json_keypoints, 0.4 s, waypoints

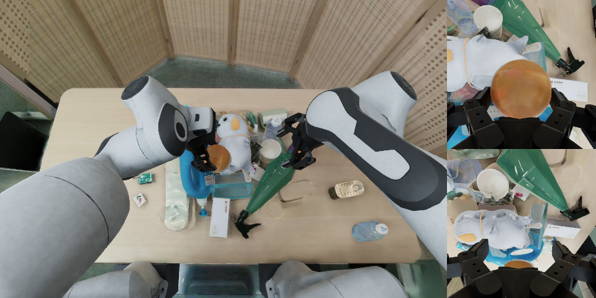R 373 -193 248, -4 48 -87, -100 -6 1, 85. L 372 7 205, -12 -44 -89, -99 1 13, 74. Camera 118 -26 905, 37 0 -93, -1 -100 0
{"right": {"points": [377.5, -250.7, 352.8, 425.4, -189.7, 247.3, 321.0, -195.8, 248.3]}, "left": {"points": [386.3, 59.2, 312.4, 325.0, 7.3, 211.6, 418.5, 6.3, 199.3]}}

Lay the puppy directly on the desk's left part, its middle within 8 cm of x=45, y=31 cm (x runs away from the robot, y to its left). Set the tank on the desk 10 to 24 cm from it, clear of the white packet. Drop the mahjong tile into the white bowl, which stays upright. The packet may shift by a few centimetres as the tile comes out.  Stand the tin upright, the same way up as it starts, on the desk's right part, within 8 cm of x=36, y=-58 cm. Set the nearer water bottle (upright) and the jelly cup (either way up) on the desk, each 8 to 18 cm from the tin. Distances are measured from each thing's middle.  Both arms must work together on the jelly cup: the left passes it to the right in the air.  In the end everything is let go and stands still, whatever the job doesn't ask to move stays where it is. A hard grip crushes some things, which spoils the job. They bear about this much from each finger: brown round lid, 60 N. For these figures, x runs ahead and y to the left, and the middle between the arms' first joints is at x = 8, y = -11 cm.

{"right": {"points": [373.0, -207.8, 352.3, 424.7, -149.2, 247.2, 319.7, -150.1, 247.5]}, "left": {"points": [388.4, -36.1, 312.5, 348.8, -94.5, 211.7, 402.5, -94.0, 204.8]}}
